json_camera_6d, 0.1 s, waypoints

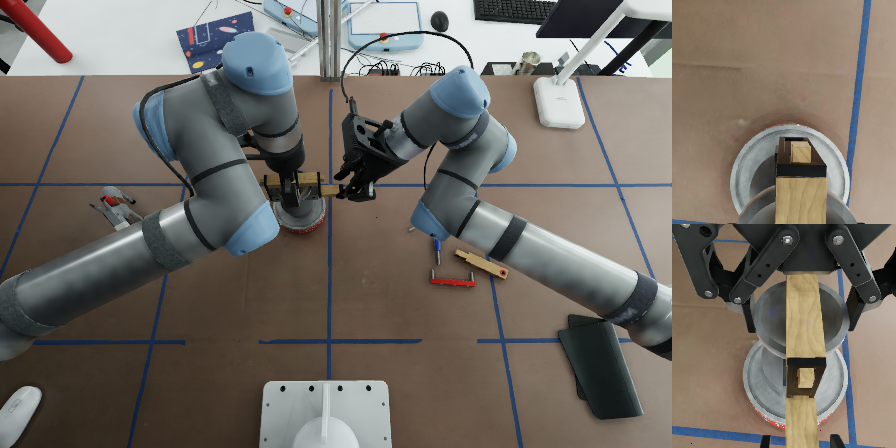R 10 -85 641, -58 34 74, -9 -93 35, 45. L -93 -84 627, 0 35 94, -10 -93 34, 81. Camera 696, 1 -35 -94
{"right": {"position": [0.010, -0.085, 0.641], "rotation": [-0.812, -0.136, -0.568, -0.092, -0.931, 0.354], "gripper": 0.045}, "left": {"position": [-0.093, -0.084, 0.627], "rotation": [-0.995, 0.091, -0.030, -0.096, -0.934, 0.345], "gripper": 0.081}}

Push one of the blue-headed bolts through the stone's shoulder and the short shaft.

{"right": {"position": [0.072, -0.087, 0.633], "rotation": [-0.808, -0.129, -0.575, -0.102, -0.931, 0.351], "gripper": 0.026}, "left": {"position": [-0.092, -0.084, 0.627], "rotation": [-0.995, 0.094, -0.039, -0.102, -0.934, 0.343], "gripper": 0.040}}
